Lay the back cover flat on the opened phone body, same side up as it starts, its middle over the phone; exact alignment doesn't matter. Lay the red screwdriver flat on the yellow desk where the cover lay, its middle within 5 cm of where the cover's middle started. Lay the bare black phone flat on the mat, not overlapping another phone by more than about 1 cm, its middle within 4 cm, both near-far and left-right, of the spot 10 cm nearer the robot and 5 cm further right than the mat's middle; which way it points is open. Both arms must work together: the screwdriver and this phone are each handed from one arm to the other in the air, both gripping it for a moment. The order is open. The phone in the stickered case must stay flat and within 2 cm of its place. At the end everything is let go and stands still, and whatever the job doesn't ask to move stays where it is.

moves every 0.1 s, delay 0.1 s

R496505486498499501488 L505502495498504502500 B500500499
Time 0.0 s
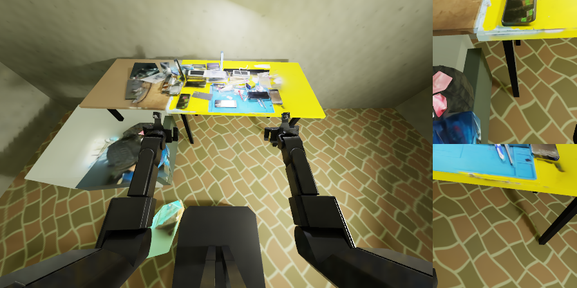C560 R579631350512553584599484496099e582607231 L437630349490552585599513503099e433607231

R494509474497497501488 L507503491497509504500
R492512463496497502494 L509505487496511505500
R495507475498498501500 L499503489497507505500
R494501479500497501489 L501502490498507505500
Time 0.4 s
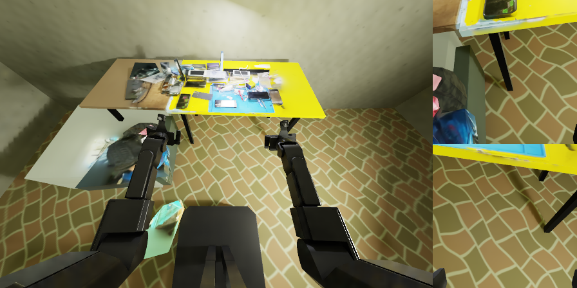C560 R577637339510559580599486499087e582608224 L442632346498556583598516492099e430607229

R492501476499497502489 L506502488497510505500
R491507466497497502494 L507505485495511505500
R494507474498497501500 L501503489497506504500
R493504478499497501488 L502501490498507504500
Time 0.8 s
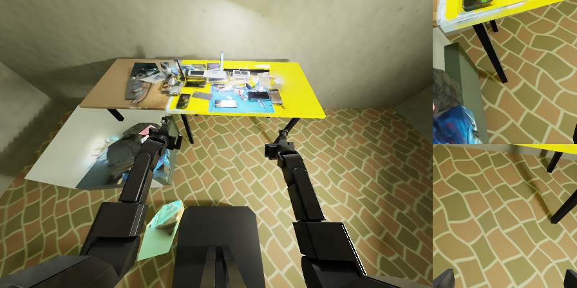C560 R574640329506562578599488502075e581607214 L445634342505560580596520479099e426605228

R491503475499497502488 L507503487497510505500
R488507467497496503493 L506505484496511506500
R492507474497497501500 L501503489497507505500
R492504478498497501489 L503502490498507504500
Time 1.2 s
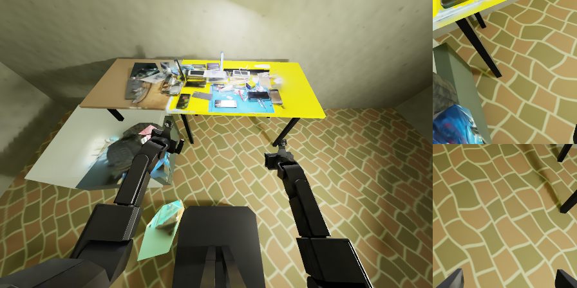C560 R570645318501565576599491506063e581606205 L448636338511564576592523467099e422604227

R490502476499496502489 L506503488497510505500
R488507466497496502494 L507505485496511506500
R492508473497497501500 L502503489497507504500
R492505478499497502488 L503503489497508504500
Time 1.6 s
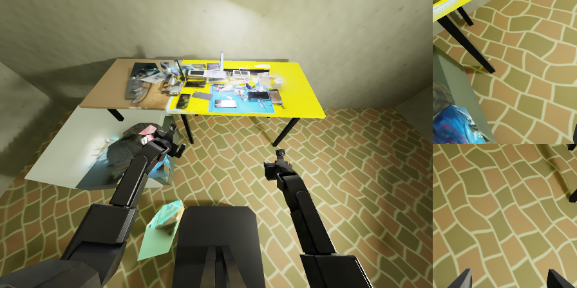C560 R567648308498569573599493509051e581603197 L452637335517568571586526455099e418602227

R490503477499496502488 L506504487496510505500
R488509466496496502493 L506505486496511506500
R492507474497497502500 L502502492498507504500
R492505477498497502488 L503501492498507504500
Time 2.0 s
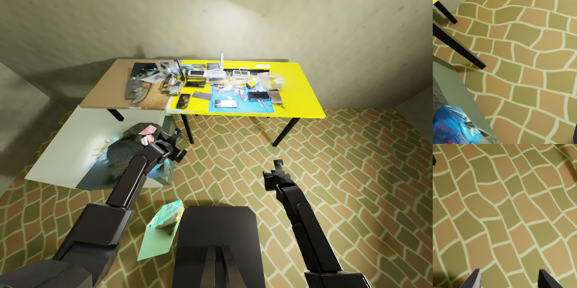C560 R564652297493572569599497513039e581601189 L455640330522573565578527444099e415600227

R490504476499496502488 L505502489497510504500
R488508466497496502494 L507502488497512505500
R492508474497497502500 L501500493498507504500
R496500491 L505501491497509505500
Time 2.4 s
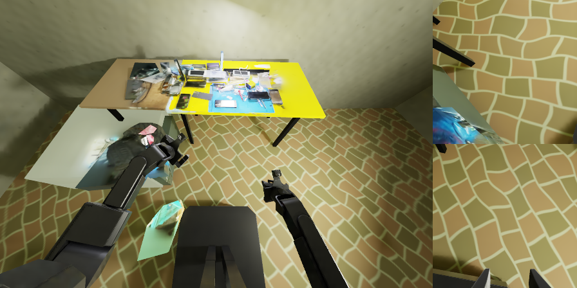C560 R560656286489574566599500516027e581598183 L459642325526577558569526433099e412599228

R499495503 L511502487496515507500
R499495504 L514502486495518508500
R499495504 L512500489496517507500
R499495504 L512501489496517507500
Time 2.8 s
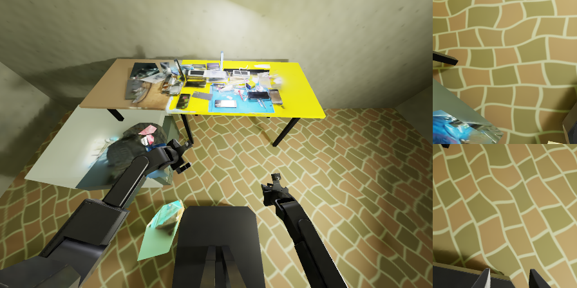C560 R560657285488574566599501517027e581597181 L464646317530584544552524418099e410597231

R500495504 L511504486495517508500
R501497503 L511504486495517508500
R501498502 L511505486494516507500
L511506487494516507496
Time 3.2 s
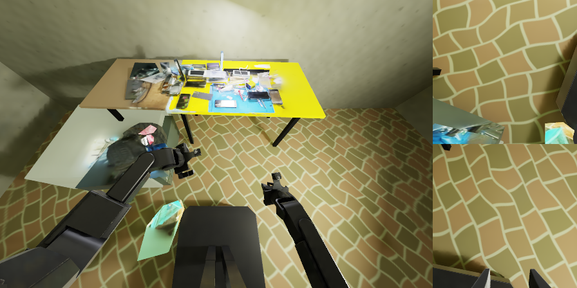C560 R560656285488574566598501518027e582597181 L472648309532590529528520406099e408595237

L510508487494516508496
L512508487494516507500
L514508486494516507500
L510504494497509504500
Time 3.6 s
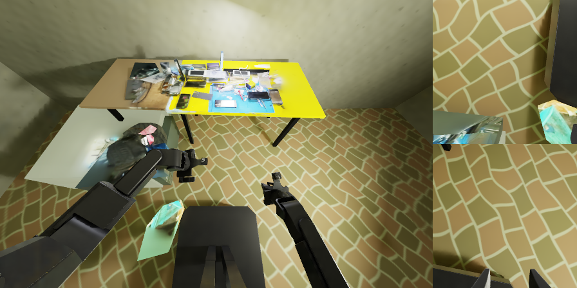C560 R560656285488574567598501518027e582597181 L475652302526596513503512401096e409595244

L514502495497509502500
L512503493496510503500
L514504494497510503500
L511501498499506501500
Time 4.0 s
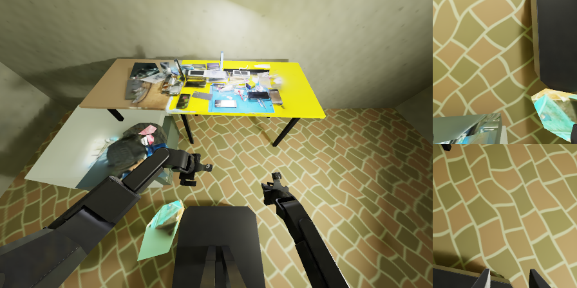C560 R560656285488574567598501518027e582597181 L479654297523597504488506401096e411595248

L507501499498505502500
L505501499498505502500
L509501500499505501500
L509501499499505502500
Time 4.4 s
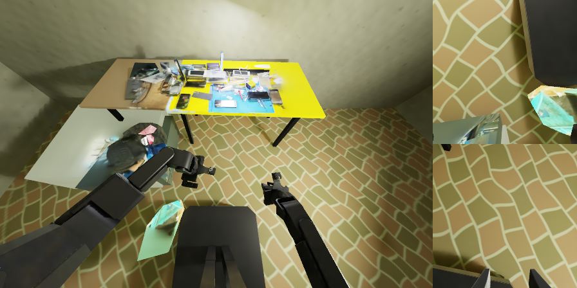C560 R560656285488574567598501518027e582597181 L481655294520598499481503402096e414595251

L508501499499505502500
L509501500499505501500
L507501500499504501500
L505500502
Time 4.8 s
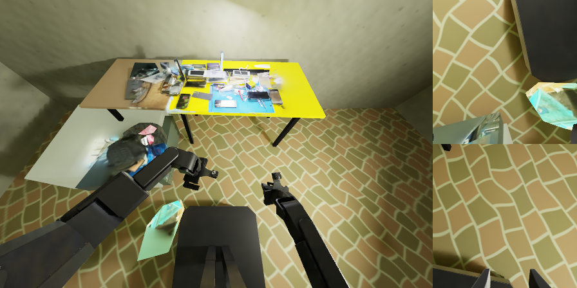C560 R560655285488574567598501518027e582597181 L483656292517598495474500403096e416595253

L504498504
L502498505
L503498505
L502498505
L502498505
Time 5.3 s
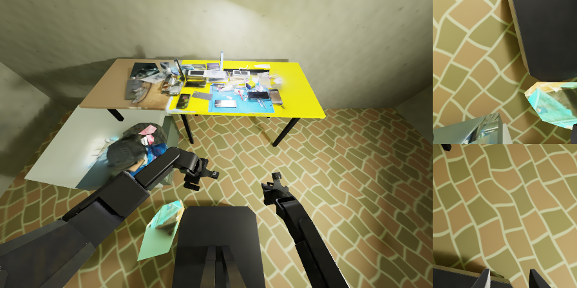C560 R560655285488574567598501518027e582597181 L484656292517598494473499404096e416595253

L502498504
L502499501
hold
hold
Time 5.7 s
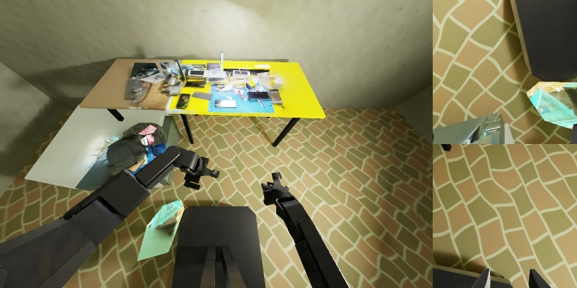C560 R560655285488574567598501518027e582597181 L484656293517598495473500404096e416595254

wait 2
B505500500
B510501500
B515501500
B519501500
B521502500
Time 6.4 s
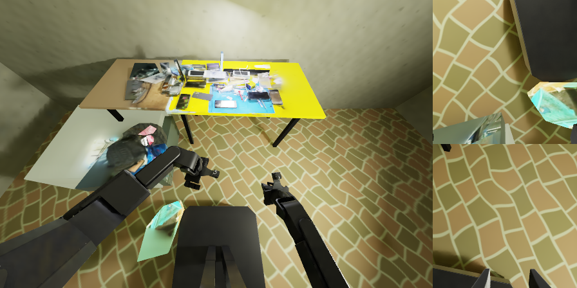C560 R560655286488574567598501518027e582597182 L484656293517598495473499404096e417595255

B521502500
B521502500
B521502500
B520502500
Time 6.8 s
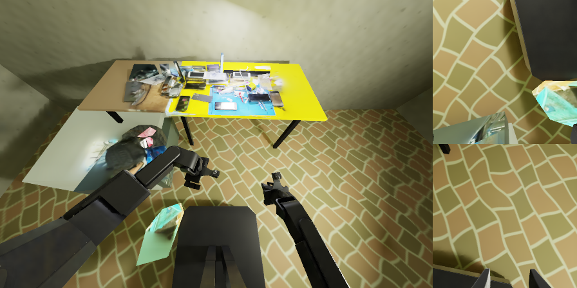C560 R561657283487574567598501518027e584598178 L485657290517598495473500404096e418597251

B520502500
B520503500
B521503500
B521503500
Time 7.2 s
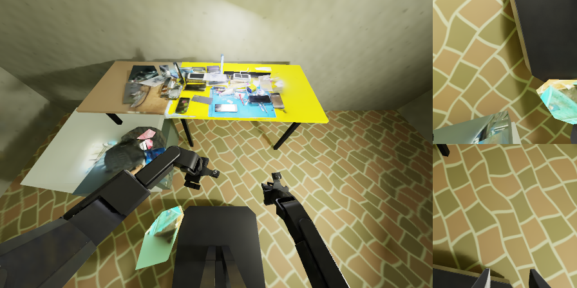C561 R559657285488574567598501518027e581598181 L484657293517598495473500404096e416597254

B521502500
B521502500
B521502500
B521502500
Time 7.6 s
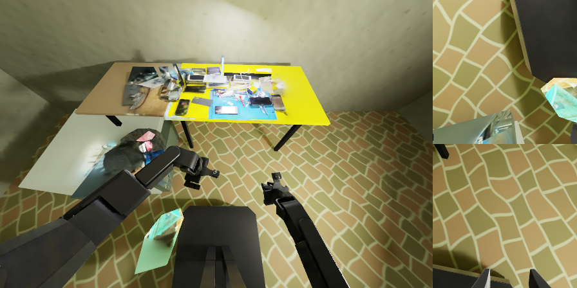C560 R559655286488574567599501517027e581596182 L484655295517598495472500404096e416595256

B521502500
B520503500
B520503500
B520503500
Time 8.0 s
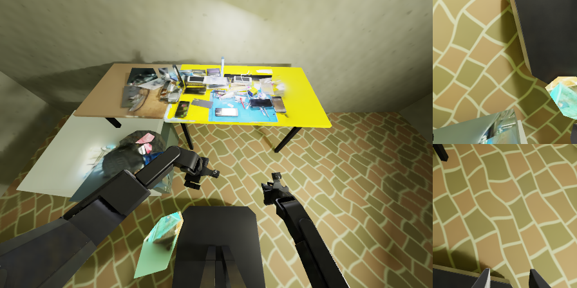C560 R559655286488574567598501518027e581596181 L483655293517598495473500404096e416595255

B520502500
B521502500
B521502500
B521502500
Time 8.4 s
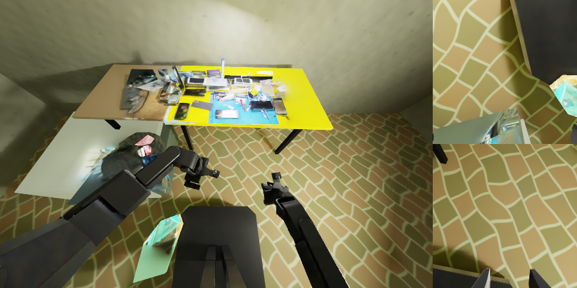C560 R557656285487574567598501518027e580597180 L482656292517598495473500404096e415595253

B521503500
B521503500
B521503500
B521502500
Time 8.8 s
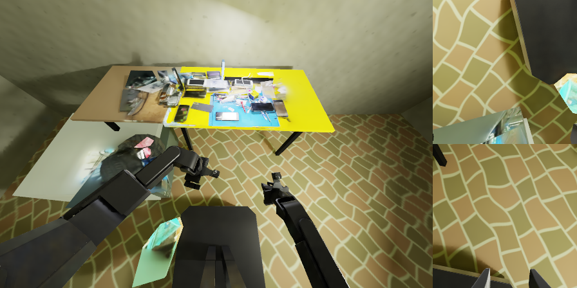C560 R556656286488574567599501517027e578597181 L481656294517598495472500404096e413595256

B521502500
B520502500
B520502500
B520502500
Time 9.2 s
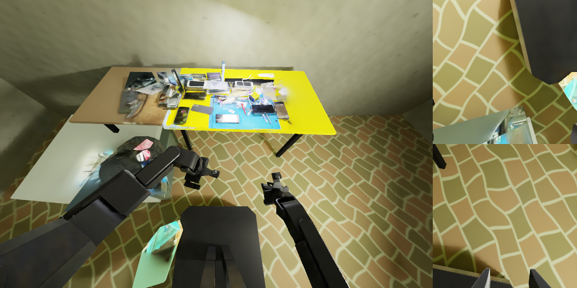C560 R560654286488574567598501518027e582595181 L484654293517598495473500404096e417594255

B520502500
B521503500
B521503500
B521503500
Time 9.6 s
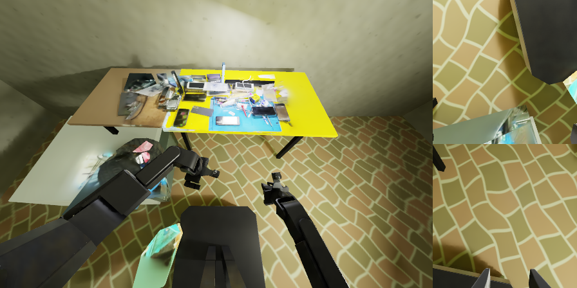C559 R560654288488574567598501518027e582595183 L484654295517598495473500404096e417594256

B521503500
B521502500
B521502500
B521502500
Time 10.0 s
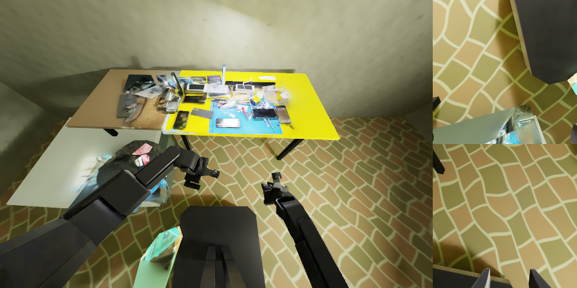C559 R560654288488574567599501517027e581595183 L484654296517598495472500404096e416594258

B520502500
B520502500
B520502500
B520503500
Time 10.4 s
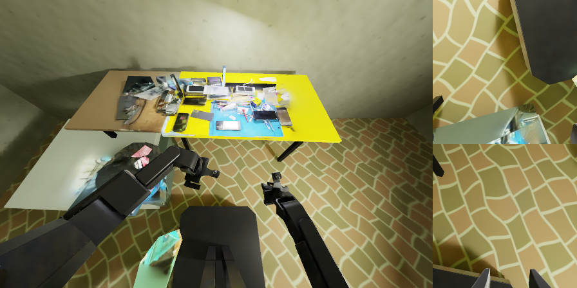C560 R559652284488574567598501517027e581593180 L484652292517598495473500404096e416592254

B521503500
B521503500
B521502500
B521502500
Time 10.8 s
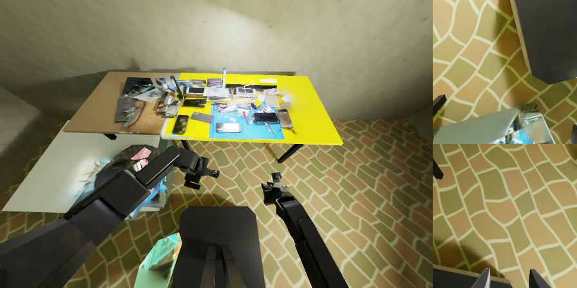C560 R562654286488574567598501518027e584595182 L486654294517598495473500404096e419594255

B521502500
B521502500
B521503500
B520503500
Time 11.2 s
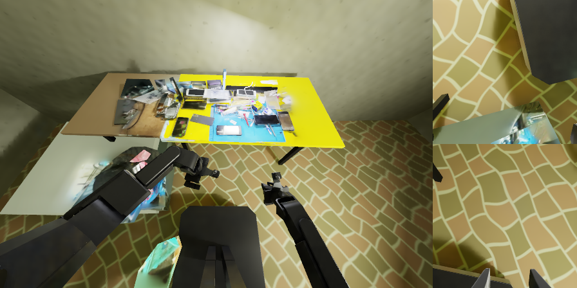C560 R559653287488574567598501518027e582594182 L484654294517598495473500404096e416593255

B520503500
B520502500
B521502500
B521502500
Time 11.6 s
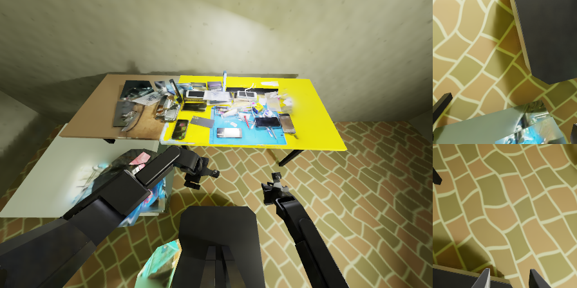C560 R561655285487574567598501518027e583596180 L486655292517598495473500404096e418595253

B521502500
B521503500
B521503500
B521503500
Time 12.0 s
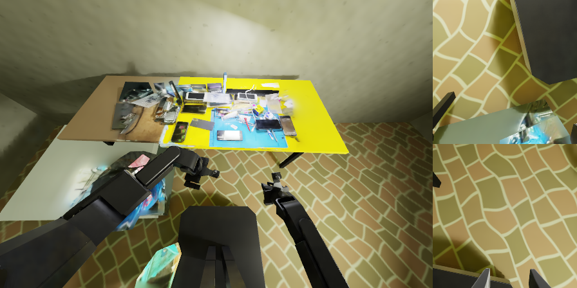C560 R561653284487574567598501518027e585594179 L486653291517598495474500404096e419593251

B521502500
B521502500
B520502500
B520502500
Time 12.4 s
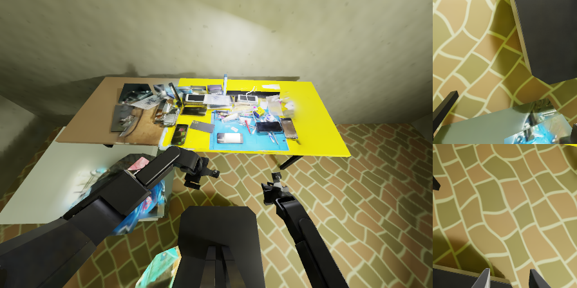C560 R557655286487574567598501518027e580596182 L482655293517598495473499404096e414594254

B520502500
B520503500
B521503500
B521503500
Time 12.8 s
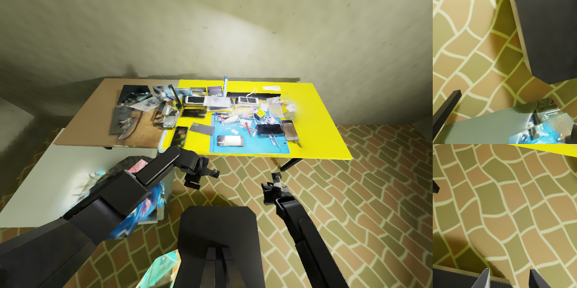C559 R558652287487574567598501518027e581593183 L482652294517598495473499404096e415592255

B521502500
B521502500
B521502500
B521502500
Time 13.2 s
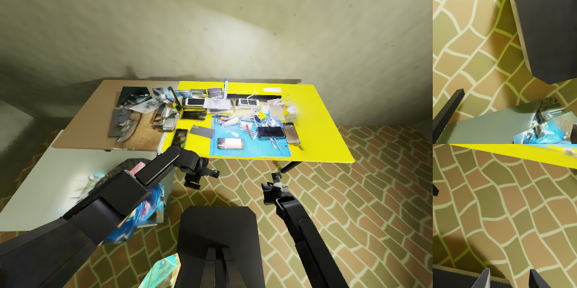C560 R555654285487574567598501518027e578595181 L480654292517598495473499404096e412594253

B521502500
B520503500
B520503500
B520503500
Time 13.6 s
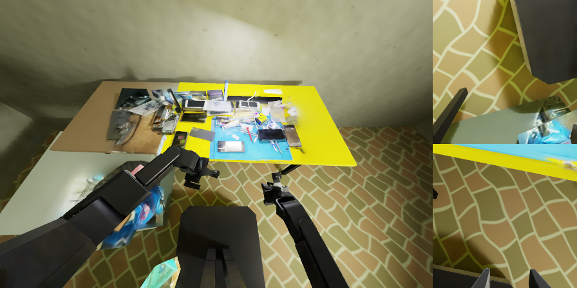C559 R561652284487574567598501518027e584593180 L486652291517598495473499404096e418592253

B520502500
B521502500
B521502500
B521502500
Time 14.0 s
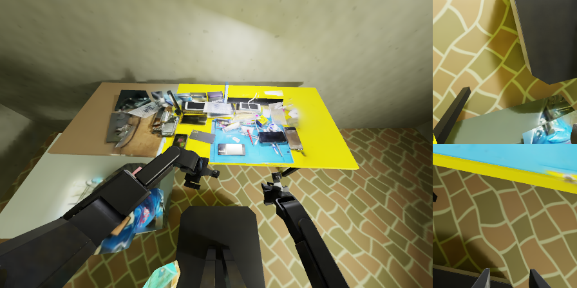C560 R556654286488574567599501517027e577595181 L481654294517598495472499404096e413594256

B521503500
B521503500
B521503500
B521502500
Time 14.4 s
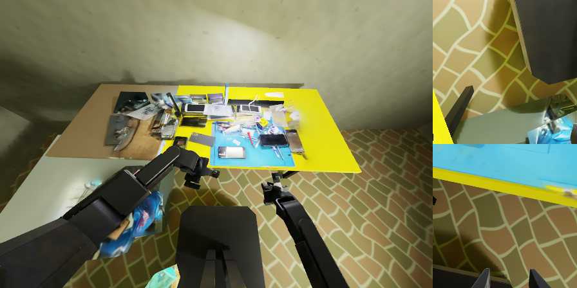C560 R559656287487574567598501518027e582597183 L484656295517598495473499404096e416596256

B521502500
B520502500
B520502500
B520502500
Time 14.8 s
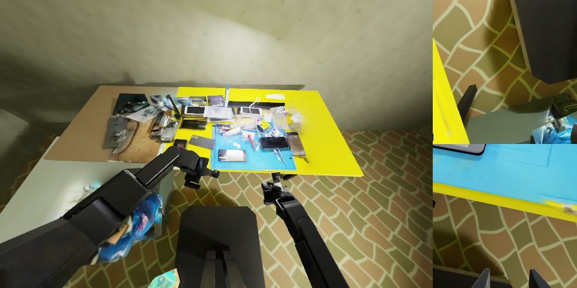C560 R559655289488574567598501517027e581596185 L483655297517598495473499404096e416595259

B520503500
B521503500
B521503500
B521502500
